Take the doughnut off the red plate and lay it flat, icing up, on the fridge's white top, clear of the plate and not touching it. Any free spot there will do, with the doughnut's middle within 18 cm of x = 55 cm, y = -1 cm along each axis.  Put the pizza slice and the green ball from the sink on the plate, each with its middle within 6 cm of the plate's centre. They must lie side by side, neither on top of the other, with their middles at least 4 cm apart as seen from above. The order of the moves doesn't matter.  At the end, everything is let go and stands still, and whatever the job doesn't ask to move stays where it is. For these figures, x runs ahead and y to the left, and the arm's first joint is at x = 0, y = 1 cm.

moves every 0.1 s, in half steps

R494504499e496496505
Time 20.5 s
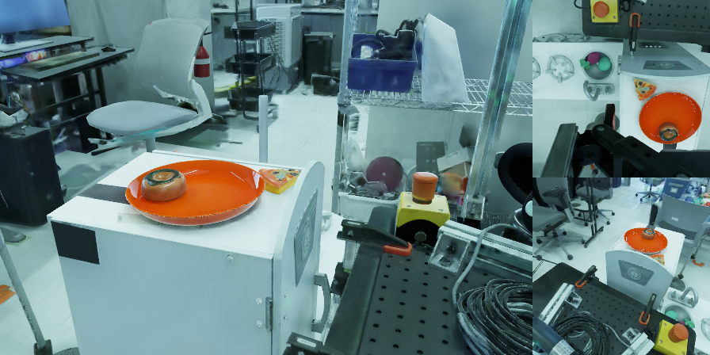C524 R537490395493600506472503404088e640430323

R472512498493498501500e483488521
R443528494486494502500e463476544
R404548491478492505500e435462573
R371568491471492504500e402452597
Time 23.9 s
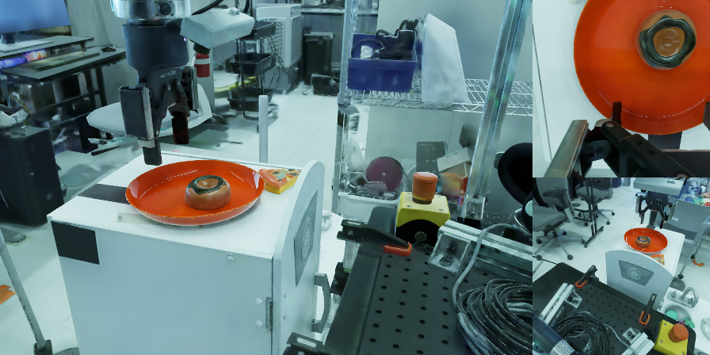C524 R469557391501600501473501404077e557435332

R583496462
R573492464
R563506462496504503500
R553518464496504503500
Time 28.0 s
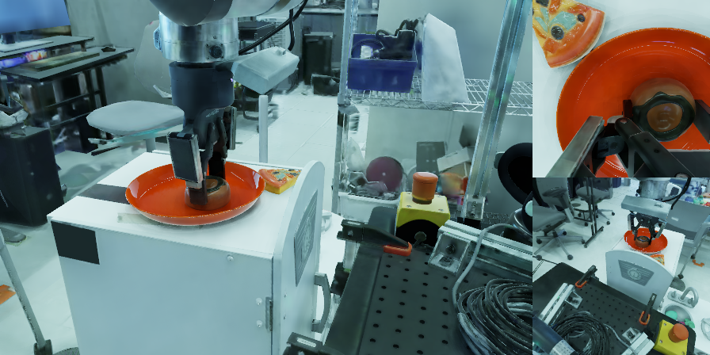C524 R482567385500600500472500404059e562431333

R499502502500500500460
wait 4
R498470504
R496440505
R481404522
R466374528
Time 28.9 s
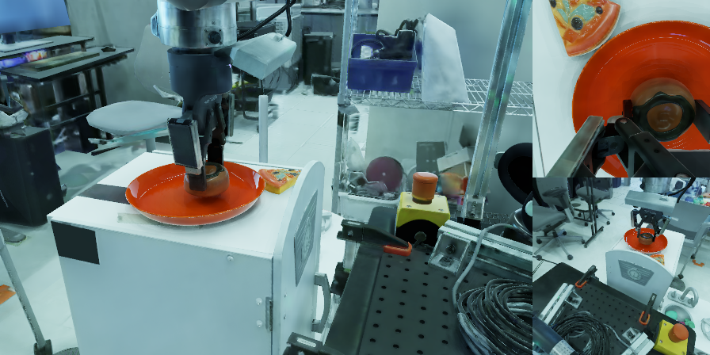C524 R481562388500600502474502404059e563431334

R453396542
R445428553496504498490
R444464564
R453490551
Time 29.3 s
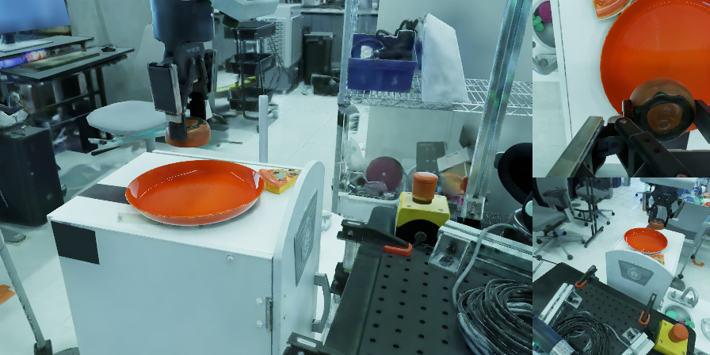C524 R474550397498600500472499404059e564430337

R447506554
R439512557
R429512563
R439508553
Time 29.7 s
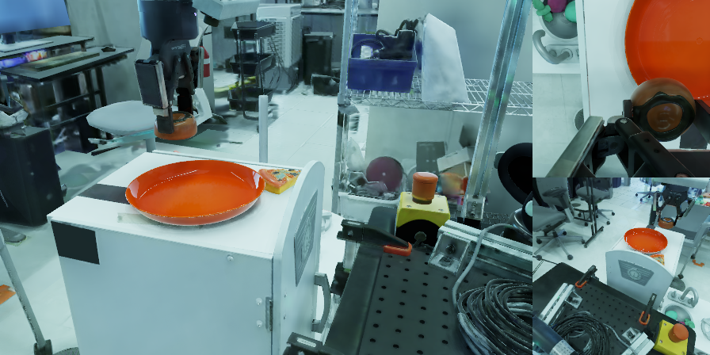C524 R468551406499600501472500404059e555436338

R439520553
R437530552
R434538553
R445532540
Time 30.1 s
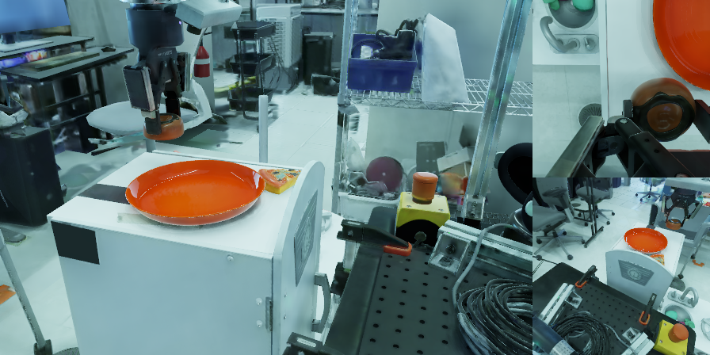C524 R462555415499600501472501404059e546443341

R457540524
R468542507
R474542494
R477538493
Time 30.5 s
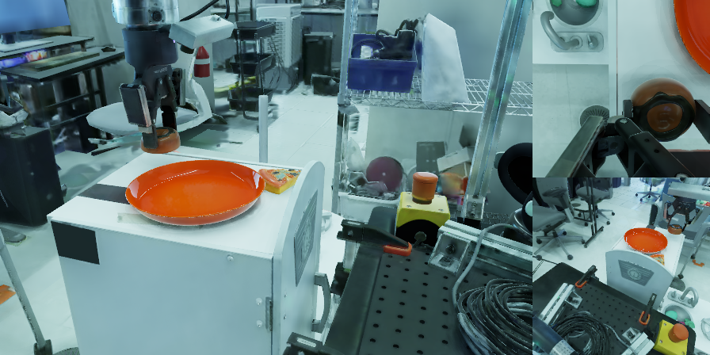C524 R460562418501600501472501404059e541449344

R478532494
R478524496
R477520498
R477518498
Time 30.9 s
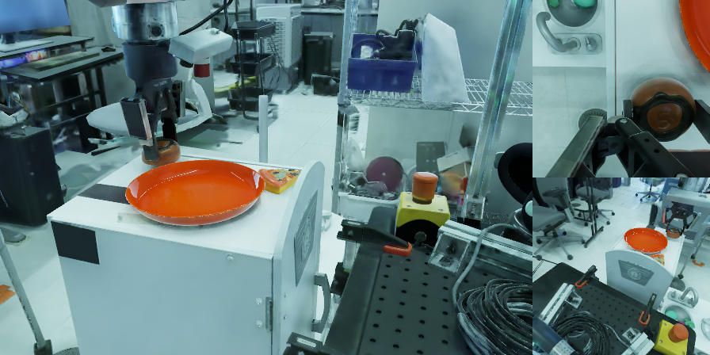C524 R460566418501600500472501404059e539451344

R477516498
R479518497
R479512497
R479508497
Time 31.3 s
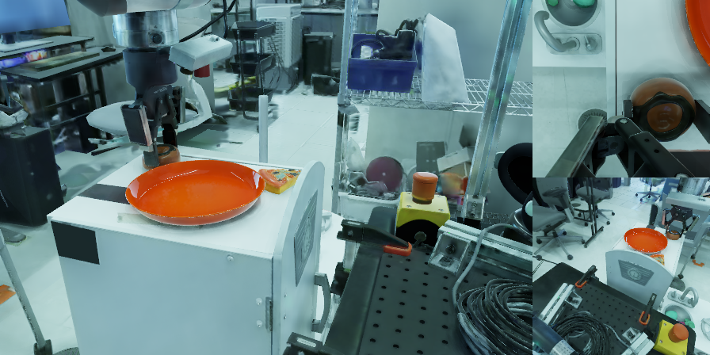C524 R460568418501600500472501404059e538452344

R480504495
R480504495
R480504495
R480504495
R482504496
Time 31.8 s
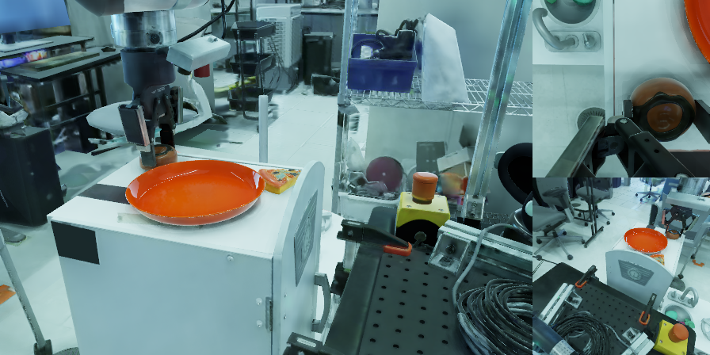C524 R458568418501600500472500404059e538453344

R488504497
R493504496
R499504497
R501504498
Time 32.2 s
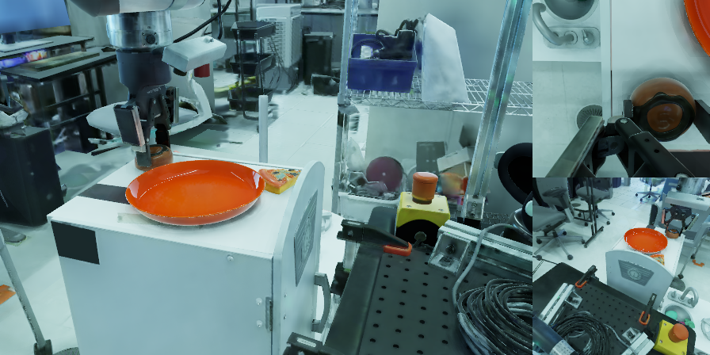C524 R457568418500600500472500404059e538454344

R502504496
R502504496
R502504496
R502504496
R502504496
R502504496
R502504496
R502504496
R502502496500502500518
R502502496500502500518
R502500496500502500518
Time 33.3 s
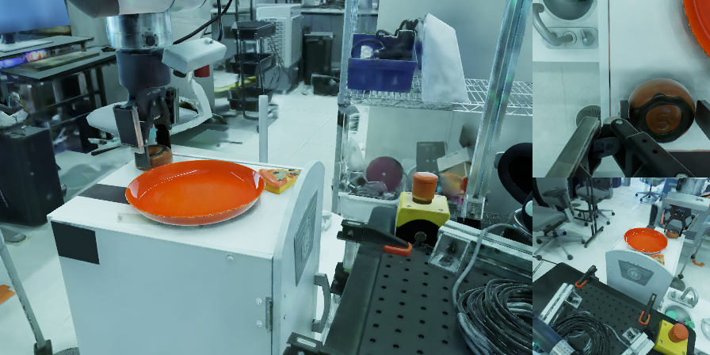C524 R457569417500600500472500404069e537454344

R502494501500500500512
R500454504502498501500
R499418506501494503500
R522386495501490503500
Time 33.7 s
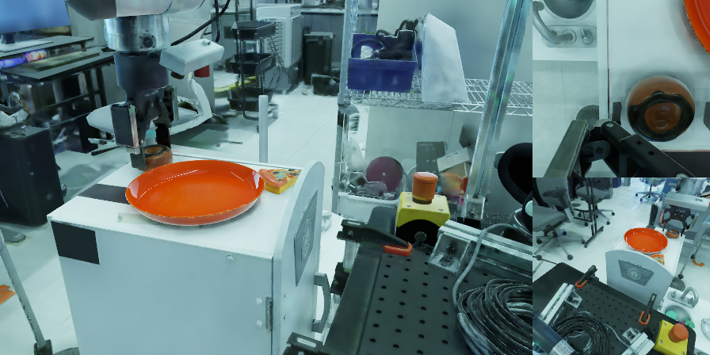C524 R456568418500600501473501404077e538453344

R553364483500486500500
R585388468498484499500
R610424456496486498500
R626462446494486499500
